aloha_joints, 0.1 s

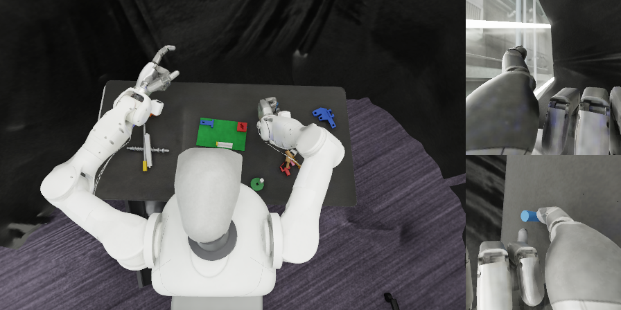R joints 97 -25 -57 71 -133 8 -30, 598 -267 48, 62 -61 -50, -70 -71 0, 32, tips -39 -79 197, -37 -118 196, -17 -77 100, 3 -78 93, 23 -84 83. L joints 78 -58 13 92 -16 -5 12, 562 124 427, 17 -96 21, 97 13 -20, 96, tips -58 44 200, -61 158 197, -20 75 101, 1 77 96, 18 80 85. Camera -9 -42 1240, 30 -2 -95, -2 -100 1
[1.365, -1.013, 0.230, 1.612, -0.275, -0.094, 0.215, 1.00, -0.058, 0.044, 0.200, -0.061, 0.158, 0.197, -0.020, 0.075, 0.101, 0.001, 0.077, 0.096, 0.018, 0.080, 0.085, 1.687, -0.432, -0.986, 1.240, -2.325, 0.136, -0.516, 0.33, -0.039, -0.079, 0.197, -0.037, -0.118, 0.196, -0.017, -0.077, 0.100, 0.003, -0.078, 0.093, 0.023, -0.084, 0.083]

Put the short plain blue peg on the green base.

[1.365, -1.013, 0.230, 1.612, -0.275, -0.094, 0.215, 1.00, -0.058, 0.044, 0.200, -0.061, 0.158, 0.197, -0.020, 0.075, 0.101, 0.001, 0.077, 0.096, 0.018, 0.080, 0.085, 1.669, -0.422, -0.980, 1.209, -2.310, 0.134, -0.504, 0.34, -0.039, -0.079, 0.197, -0.037, -0.118, 0.196, -0.017, -0.077, 0.100, 0.003, -0.078, 0.093, 0.023, -0.084, 0.083]
